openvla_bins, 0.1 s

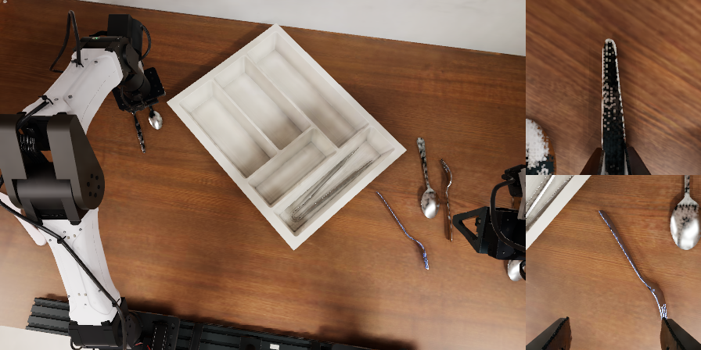R 337 76 544, -27 -9 96, 96 9 28, 46. L -276 -177 808, -8 11 99, 92 -38 11, 11. Camera 747, 0 -27 -96

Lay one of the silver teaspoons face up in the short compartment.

122 126 128 136 125 124 146 128 129 128 128 128 129 0
